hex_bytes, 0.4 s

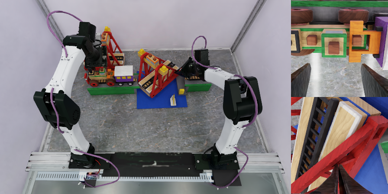R 160 755 593, -41 64 66, 66 70 -27, 0. L -254 634 539, 0 87 49, 100 -1 2, 55. Camera 850, -3 87 49, 100 3 0

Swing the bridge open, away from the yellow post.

8007FF803800800800FFF8008008008008008005A9
